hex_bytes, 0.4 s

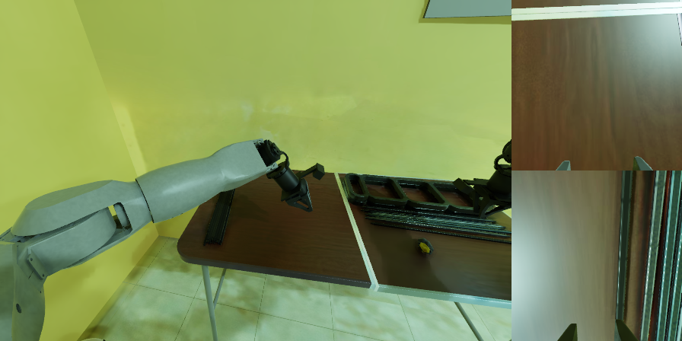R 695 447 481, -1 100 1, 21 -1 98, 19. L 158 420 487, 63 77 -13, -20 -1 -98, 30. Base. Camera 583, 0 52 86, 100 1 0

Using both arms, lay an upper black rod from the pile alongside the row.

7FC7EF82A80E7F8800C7F800800800800800800A93800800800
